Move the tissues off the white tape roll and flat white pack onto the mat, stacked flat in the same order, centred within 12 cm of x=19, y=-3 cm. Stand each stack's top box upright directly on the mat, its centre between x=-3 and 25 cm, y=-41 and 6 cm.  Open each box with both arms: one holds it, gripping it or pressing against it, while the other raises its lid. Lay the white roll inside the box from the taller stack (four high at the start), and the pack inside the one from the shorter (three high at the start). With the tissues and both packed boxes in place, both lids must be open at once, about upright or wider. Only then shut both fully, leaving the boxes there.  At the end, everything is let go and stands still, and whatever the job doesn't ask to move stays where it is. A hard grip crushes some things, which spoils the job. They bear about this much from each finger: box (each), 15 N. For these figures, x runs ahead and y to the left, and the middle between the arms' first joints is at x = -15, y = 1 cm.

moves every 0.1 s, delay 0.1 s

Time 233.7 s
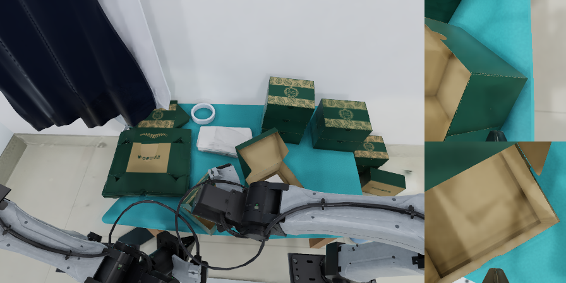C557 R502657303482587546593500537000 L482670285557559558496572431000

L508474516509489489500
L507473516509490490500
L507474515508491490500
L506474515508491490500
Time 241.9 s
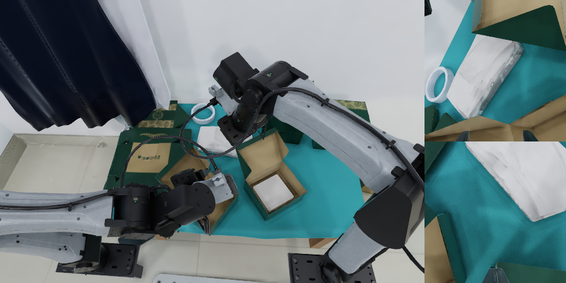C557 R509635343479594528580500560000 L493640318541554574543560432030

R522512511497484498500 L501498520491494495500
R526512513496483498500 L500499524490493496500
R532511518496483498500 L499499530489491495500
R521510514497485499500 L500500520492494495500
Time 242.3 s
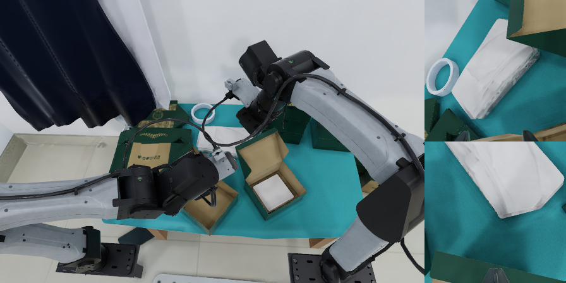C557 R519635348478594525574499568000 L493638327536558573553552433030

R514511515497485500500 L500502523491494495500
R515513515496485499500 L499504530489492494500
R515514516496486499500 L498503532489491494500
R509514511497490500500 L498507532488491494500
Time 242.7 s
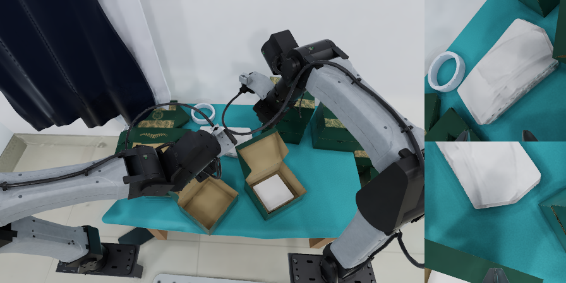C557 R528634353476595523566499575000 L493637338531561573563544436030

R500513505497492500500 L499508533488491494500
R495513502496494500500 L499510534488491494500
R496513502496496500500 L498513534488491494500
R496513502496497500500 L498514534487491493500
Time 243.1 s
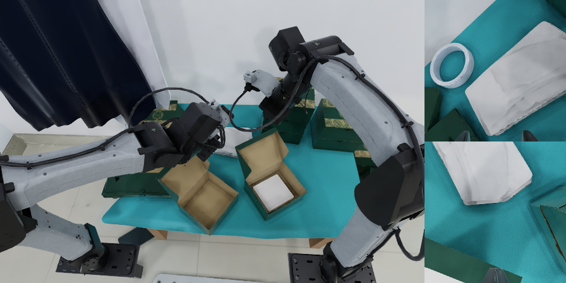C557 R530634355476594522562498578000 L492639350526567570573534440030

R496514502496497500500 L498515534487491493500
R497512502496498500500 L498518534488491493500
R498507501 L499521534488490494500
R499502500 L498523533487490494500
